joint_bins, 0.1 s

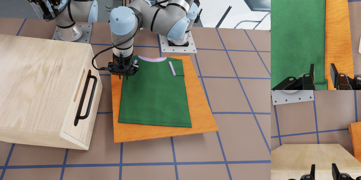R joints 90 -110 98 -78 -90 185, 344 -241 408, 0 0 -100, 7 100 0, 31. L joints -118 -104 -106 -59 89 -24, 417 2 137, 0 1 -100, -6 -100 -1, 31. Camera 809 14 713, -48 6 -87, 2 100 6

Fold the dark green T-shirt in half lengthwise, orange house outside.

128 128 128 128 128 128 90 128 128 128 129 128 128 88
